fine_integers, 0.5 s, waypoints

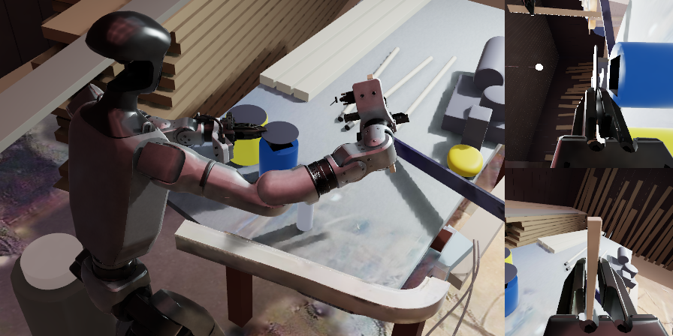R 399 -271 303, 76 65 -2, 62 -72 31, 11. L 314 -46 139, 73 -68 0, -1 0 -100, 2. Camera -428 -830 957, 51 56 -65, 74 -67 0
39939,-27089,30302,-17982,-10115,-19914,1076,31350,-4598,13935,-7680,17375,-17364,158

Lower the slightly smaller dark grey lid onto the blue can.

39947,-27070,30303,-17985,-10114,-19913,0,31076,-4806,12708,-7615,17456,-17374,0
